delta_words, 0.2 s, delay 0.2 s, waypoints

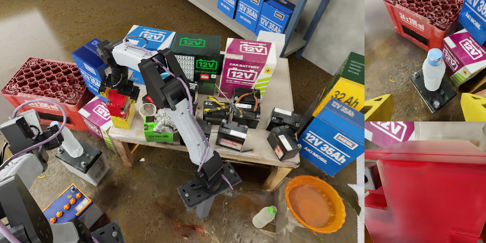R -252 707 610, -23 97 0, 96 23 -13, 91. L -466 663 409, -36 60 72, 89 0 45, 64. Camera 850, 0 82 57, 100 0 0

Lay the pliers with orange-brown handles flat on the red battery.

R right 5 up 28 away 3 tipaway 1 cw 1 open 1 L right 0 tipaway 0 open 1
